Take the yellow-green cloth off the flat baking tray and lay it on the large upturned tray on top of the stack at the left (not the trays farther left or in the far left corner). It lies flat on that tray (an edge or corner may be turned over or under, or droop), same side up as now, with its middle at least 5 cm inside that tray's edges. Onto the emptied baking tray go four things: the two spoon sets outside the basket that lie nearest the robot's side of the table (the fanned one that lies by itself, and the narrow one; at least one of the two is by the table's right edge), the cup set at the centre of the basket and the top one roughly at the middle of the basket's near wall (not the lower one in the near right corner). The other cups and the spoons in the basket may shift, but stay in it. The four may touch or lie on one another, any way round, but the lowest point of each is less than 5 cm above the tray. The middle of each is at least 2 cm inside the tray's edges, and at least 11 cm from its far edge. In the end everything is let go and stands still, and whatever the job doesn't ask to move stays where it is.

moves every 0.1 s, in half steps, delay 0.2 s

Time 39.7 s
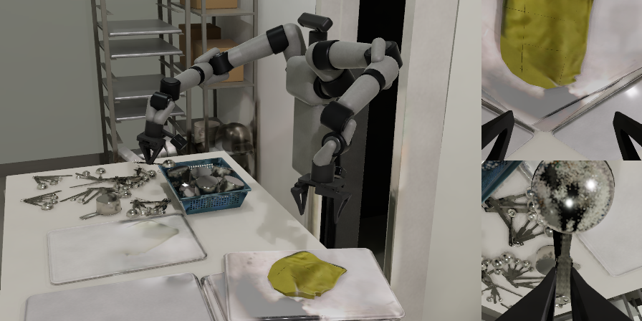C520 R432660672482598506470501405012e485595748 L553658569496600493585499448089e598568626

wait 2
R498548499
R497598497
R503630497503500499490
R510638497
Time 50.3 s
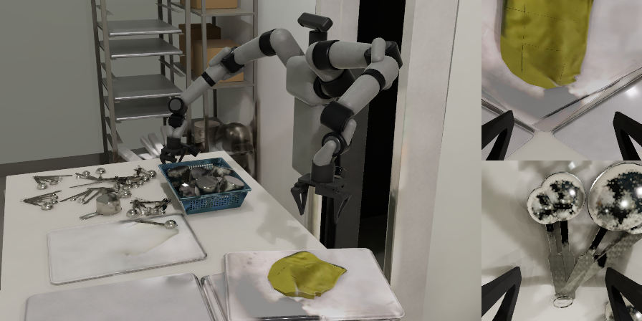C520 R436710786495600502471501404082e497600795 L553658569496600493585499448089e598568626

R489502496
R486506497
R487508495
R488506493
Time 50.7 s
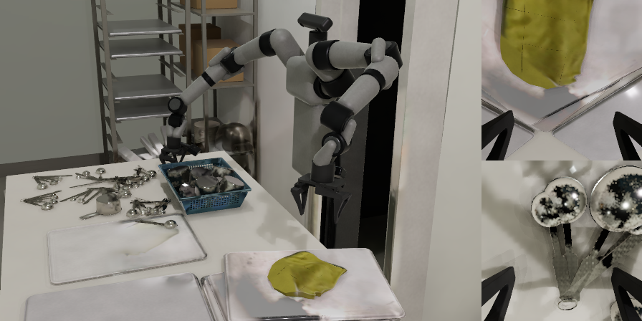C520 R436711787495600503469501405085e497600795 L553658569496600493585499448089e598568626

R488502493
R491504495
R491506497
R492506497
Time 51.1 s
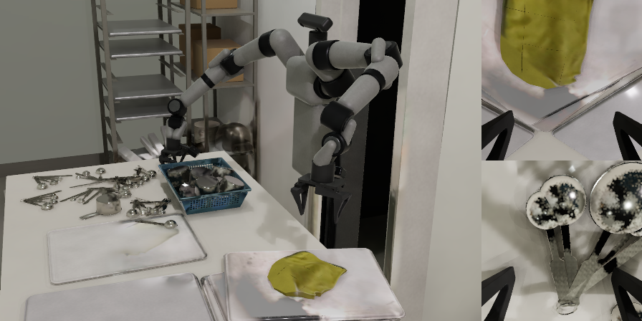C520 R435711786495600502469500405085e496602794 L553658569496600493585499448089e598568626

R494506498
R496504499
R496504499
R496504499
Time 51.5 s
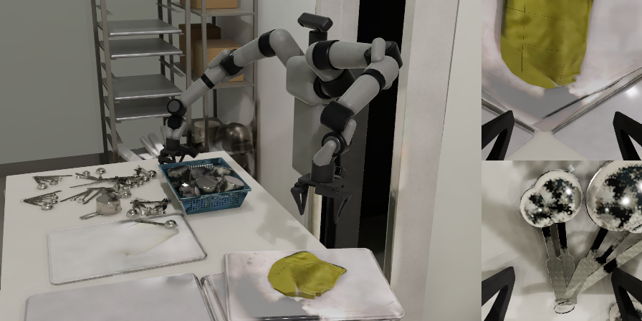C520 R434712786494600502469500405085e496602794 L553658569496600493585499448089e598568626

R496504499
R496504499
R496504499
R496504499
R496504499
R496504499
R496504499
R496504499
R496504499
R496498499
R496490499
R491492497
R485494494
R486498497
R491502497
R494504498
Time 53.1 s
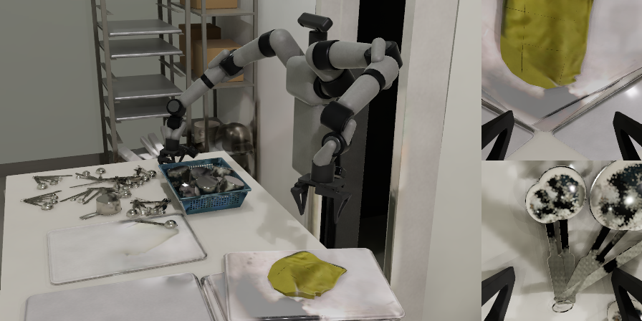C520 R433712785494600501469499405085e496602793 L553658569496600493585499448089e598568626

R496506499
R498506499500500500495
R498504499500500500495
R500504500
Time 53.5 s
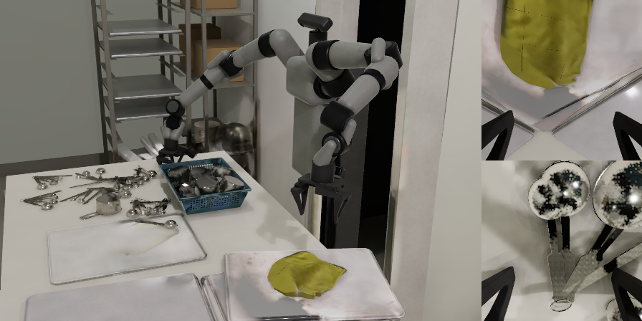C520 R433712785494600501469499405084e495603793 L553658569496600493585499448089e598568626

R499504502
hold
hold
R499504502502500501460
R499504502502500501460
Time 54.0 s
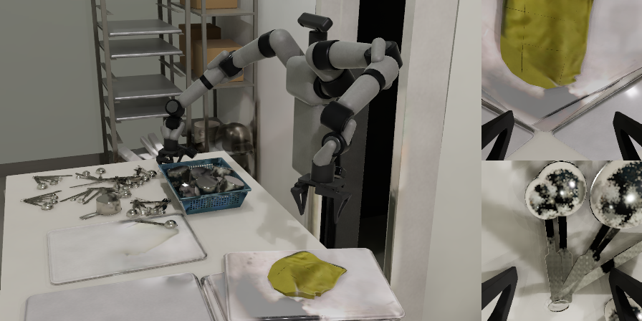C520 R432712784494600500469498405073e495603792 L553658569496600493585499448089e598568626

R502504507502500501460
R503504510503500499460
R505504510504500500469
R506506513504500500486
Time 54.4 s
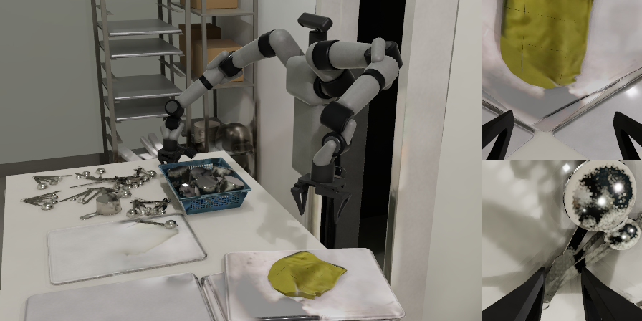C520 R432711783493600499470497405014e495603792 L553658569496600493585499448089e598568626

R507506511
R505506508
R507506509
R507506509
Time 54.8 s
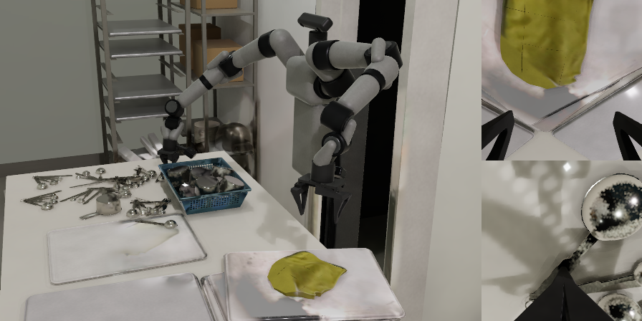C520 R431711783493600500470498405000e495603792 L553658569496600493585499448089e598568626

R505506508
R506506507
R505506508
R507506509
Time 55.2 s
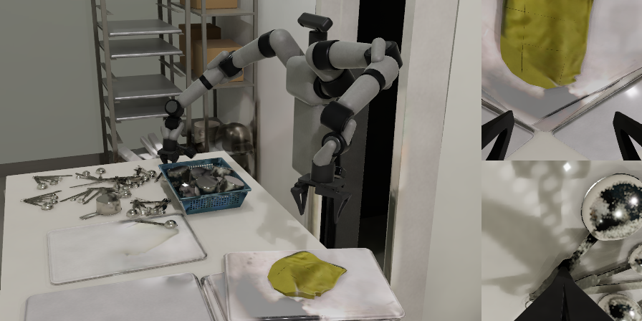C520 R431711783493600500470498405000e495603792 L553658569496600493585499448089e598568626

R507506509
R505506508
R506506507
R505506508
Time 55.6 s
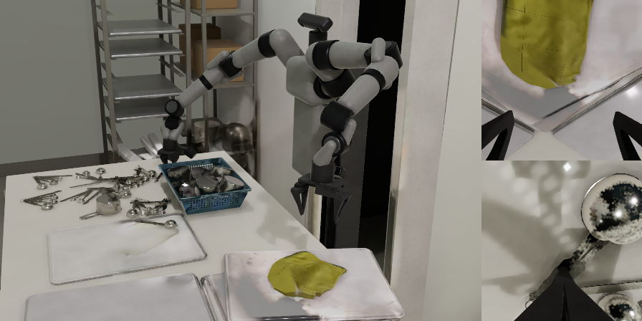C520 R431711783493600500470498405000e495603792 L553658569496600493585499448089e598568626

R505506508
R505506508
R507506511
R507506511
R503504516
R499504521
R494504534
R500500500500500500500
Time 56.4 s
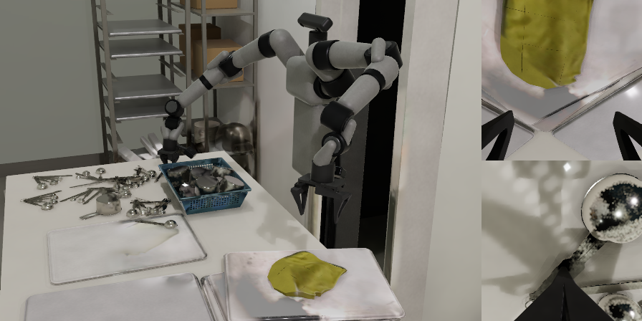C520 R431711785493600500471498404000e495603792 L553658569496600493585499448089e598568626

R500500500
R503500492
R500500494
R501498492
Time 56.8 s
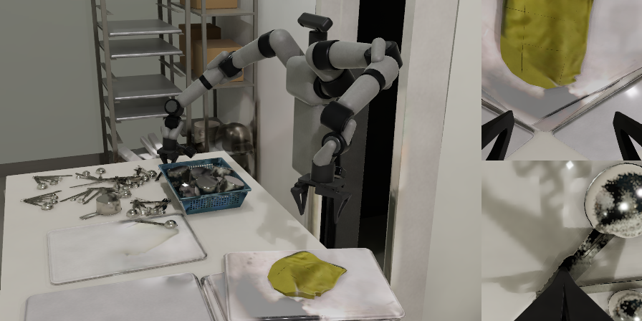C520 R431711786492600501470499405000e495604792 L553658569496600493585499448089e598568626

R501490492
R501482492
R500472494
R498466493
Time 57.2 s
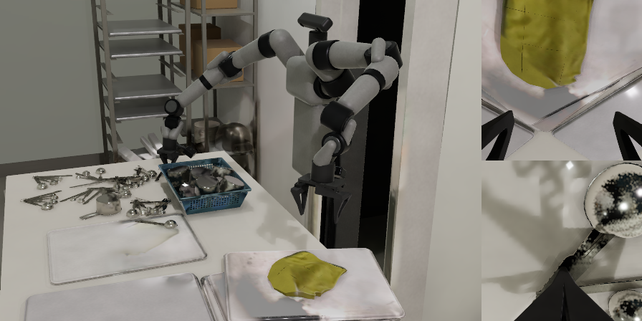C520 R432711785493600501471499404000e495603792 L553658569496600493585499448089e598568626

R491470501498520499514
R483474505497540501511
R479480509499548504519
R483482511499548502511
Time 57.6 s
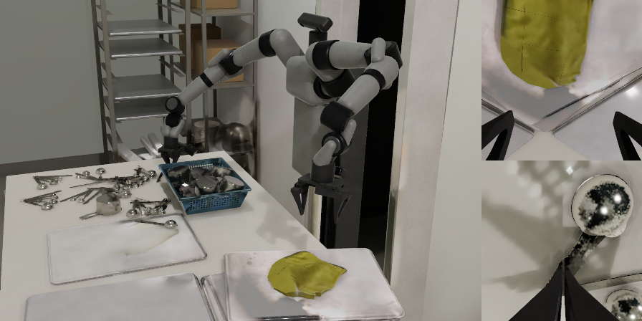C520 R432709785495600501458499409010e496601794 L553658569496600493585499448089e598568626

R483482511499548502517
R484482509499546502512
R484480509499546502517
R484480509499548502512
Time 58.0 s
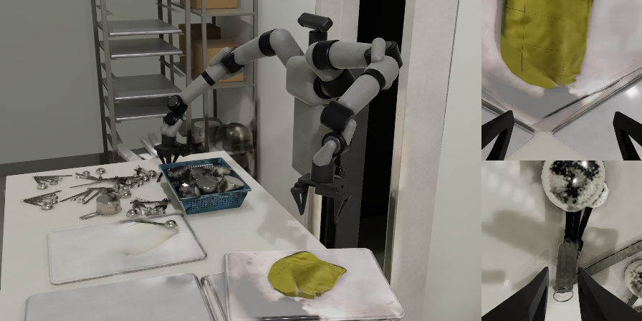C520 R431708788497600503427500432033e497600796 L553658569496600493585499448089e598568626

R485484507497546501516
R485490507497544501511
R488490504499526502506
R489486496499508502500
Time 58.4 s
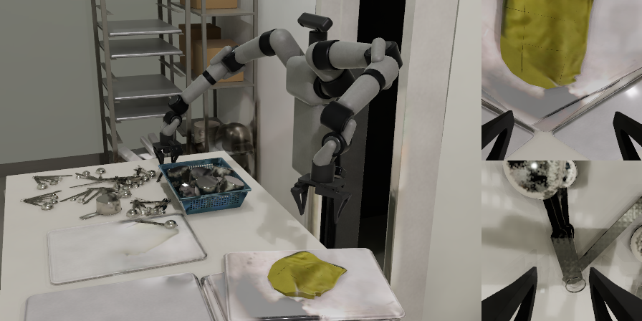C520 R429707790498600504411500455050e498599796 L553658569496600493585499448089e598568626

R490486492
R489488494
R489486494
R489486494
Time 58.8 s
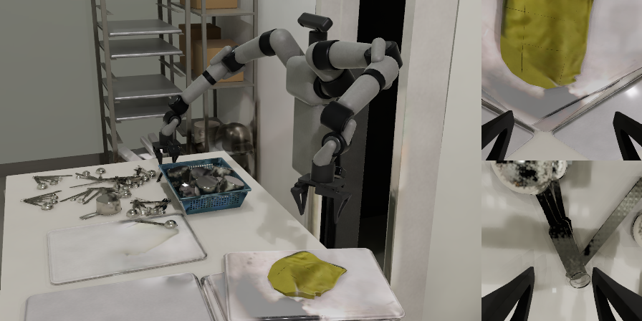C520 R429707790498600505409501458050e498599796 L553658569496600493585499448089e598568626

R493492495
R493492502
R495494502
R497496501
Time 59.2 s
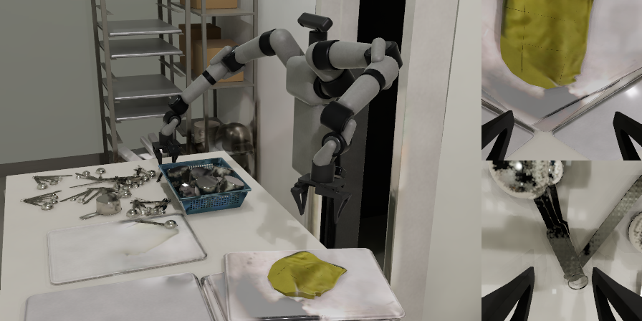C520 R429707789498600504409500458050e498599796 L553658569496600493585499448089e598568626

hold
hold
hold
hold
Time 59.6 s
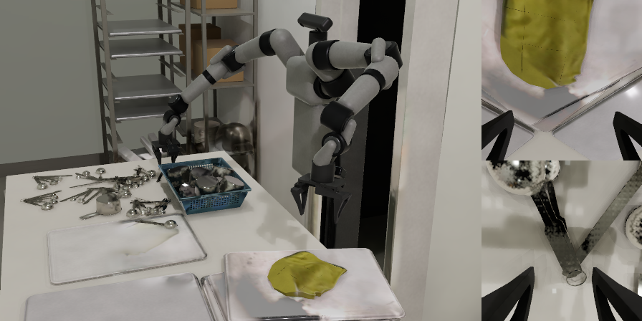C520 R428706790498600504409500458050e497599796 L553658569496600493585499448089e598568626

R491510501500506500500
R482522502503512503500
R487526500504508501500
R505534487
R504526489
R500516496
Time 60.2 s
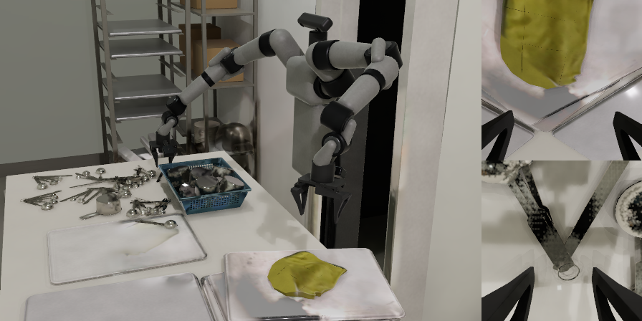C520 R425709790497600506407499464050e496601795 L553658569496600493585499448089e598568626

R501512496
R502514494
R501514492
R501512492
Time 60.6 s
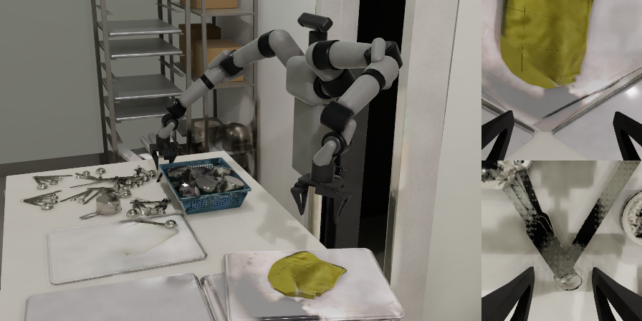C520 R425710791497600506406500465050e496603794 L553658569496600493585499448089e598568626

R501508492
R500506494
R500506494
R500506494
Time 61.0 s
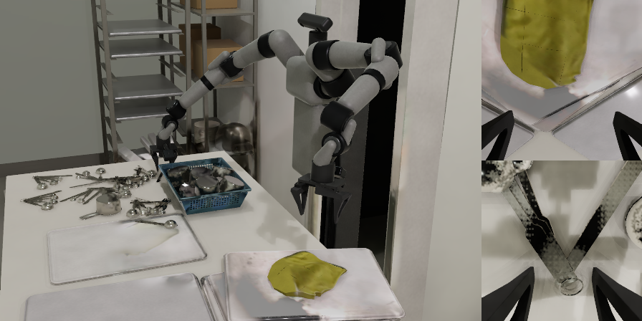C520 R426711791497600506407500464050e496604793 L553658569496600493585499448089e598568626

R500504496
hold
hold
hold
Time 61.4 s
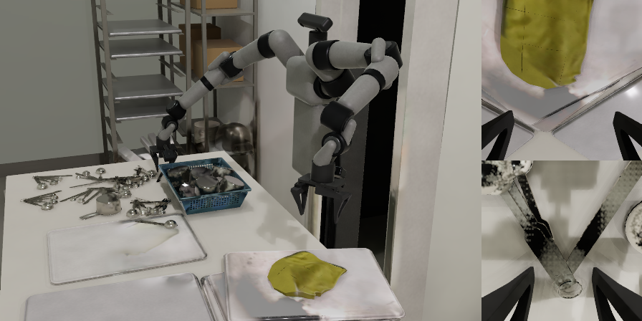C520 R425712790497600506407499463050e495604793 L553658569496600493585499448089e598568626

hold
R501502498498500499491
R503504499500500500491
R503502499500500500495
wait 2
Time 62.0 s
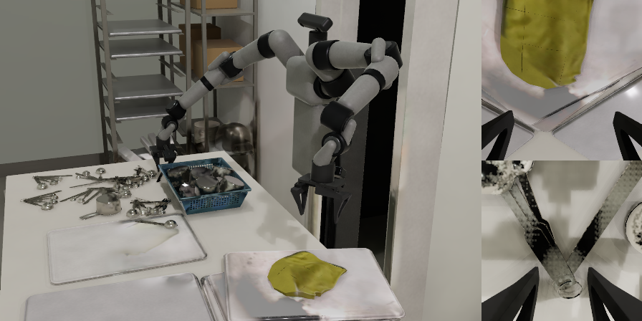C520 R426712790497600506407500463042e495604793 L553658569496600493585499448089e598568626

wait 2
R500502500499500502493
R500502500499500502493
R502502501500500500490
R504500501500502500494
hold
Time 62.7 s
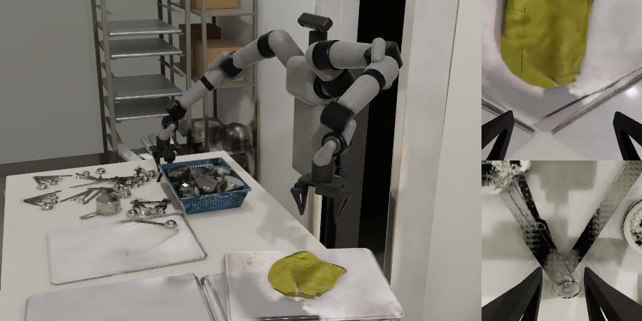C520 R425712790496600505407499463032e496604793 L553658569496600493585499448089e598568626

hold
hold
hold
R501500503501500498493
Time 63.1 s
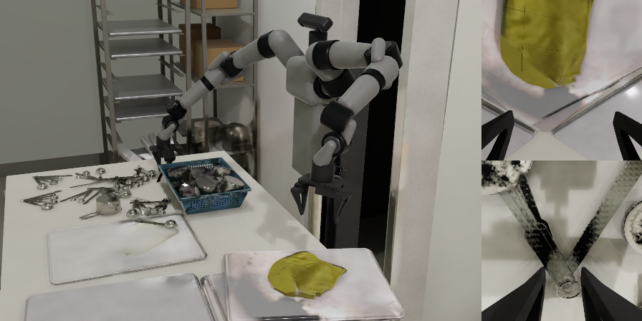C520 R425712790496600505407498463031e496604794 L553658569496600493585499448089e598568626

R502500501501500498493
hold
hold
hold
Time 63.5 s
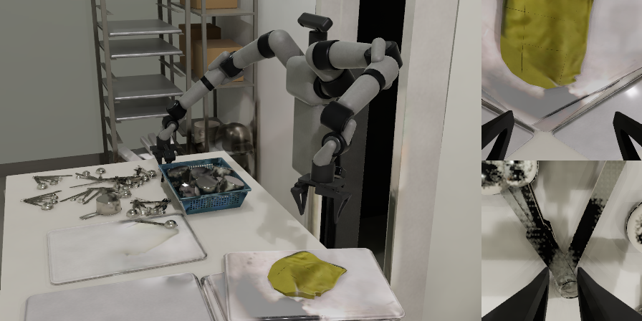C520 R426712790497600506407499463024e496604794 L553658569496600493585499448089e598568626

hold
R499500497500500500495
R499500497500500500495
hold
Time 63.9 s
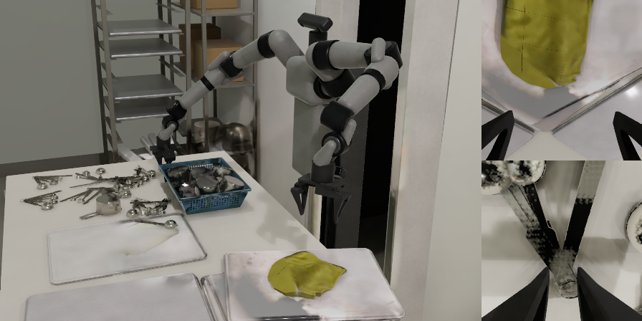C520 R426712790497600506407499463023e496604794 L553658569496600493585499448089e598568626

hold
hold
hold
R500500500499500502494
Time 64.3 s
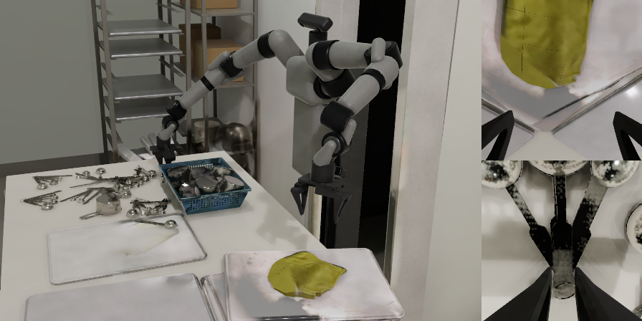C520 R426712790497600506407499463020e496604794 L553658569496600493585499448089e598568626

R500500500500500500494
hold
hold
hold
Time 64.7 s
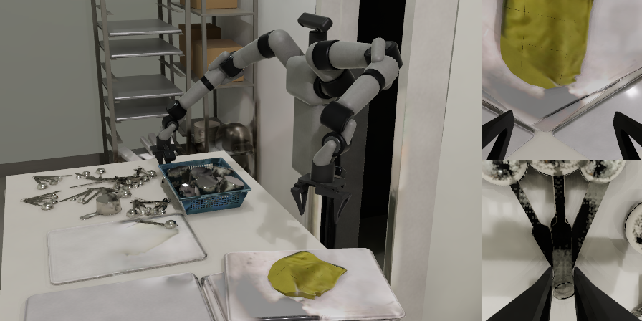C520 R426712790497600505407499463018e496604794 L553658569496600493585499448089e598568626

R500500500500500500506
hold
hold
hold
R500500500500500500490
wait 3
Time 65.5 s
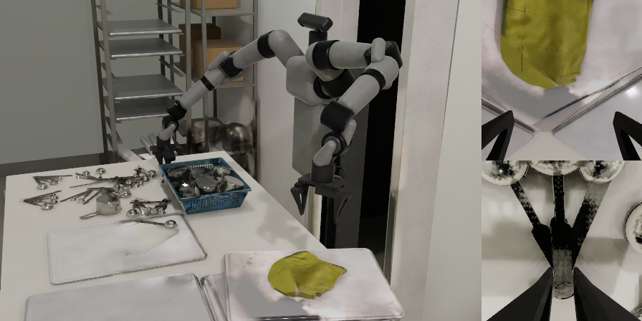C520 R426712790497600506407499463018e496604794 L553658569496600493585499448089e598568626

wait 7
R499492502
R499484504
R492474521
R491468535
